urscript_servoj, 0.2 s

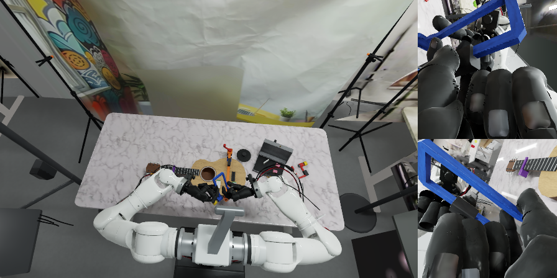R joints -79 -33 62 -118 -150 3 -71, 309 -52 263, 55 57 -61, 71 -71 -4, 19, tips 22 -141 205, 32 -151 190, 12 -122 113, 25 -126 115, 25 -115 98. L joints 71 -35 -48 -117 132 4 69, 275 1 304, 47 -75 -47, -65 -65 39, 16, tips -10 154 187, 1 167 191, -9 130 109, -4 126 98, 9 126 85. Camera -80 13 1416, 50 3 -87, 7 -100 0
servoj([-1.3819, -0.5755, 1.0779, -2.0607, -2.6109, 0.0603, -1.2331]) # right
rq_move(202) # right
set_thumb([0.022, -0.141, 0.205]) # right
set_index([0.032, -0.151, 0.190]) # right
set_middle([0.012, -0.122, 0.113]) # right
set_ring([0.025, -0.126, 0.115]) # right
set_little([0.025, -0.115, 0.098]) # right
servoj([1.2359, -0.6040, -0.8335, -2.0356, 2.2966, 0.0772, 1.2003]) # left
rq_move(210) # left
set_thumb([-0.010, 0.154, 0.187]) # left
set_index([0.001, 0.167, 0.191]) # left
set_middle([-0.009, 0.130, 0.109]) # left
set_ring([-0.004, 0.126, 0.098]) # left
set_little([0.009, 0.126, 0.085]) # left

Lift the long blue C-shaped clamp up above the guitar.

servoj([-1.4028, -0.5416, 1.1005, -2.0825, -2.5857, 0.0670, -1.2287]) # right
rq_move(164) # right
set_thumb([0.019, -0.138, 0.207]) # right
set_index([0.031, -0.155, 0.193]) # right
rq_move(255) # left
set_thumb([-0.010, 0.155, 0.187]) # left
